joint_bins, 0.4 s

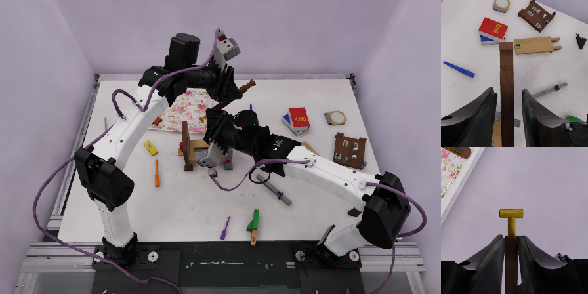R joints 51 85 68 -4 -2 -107, 327 48 288, 58 74 -35, -2 44 90, 14. L joints -30 106 114 -36 39 7, 376 -26 341, 29 -89 -36, -91 -37 18, 31. Camera -189 24 952, 53 -1 -85, 0 -100 0

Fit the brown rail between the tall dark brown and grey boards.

128 128 128 128 128 128 0 128 128 128 128 128 128 89
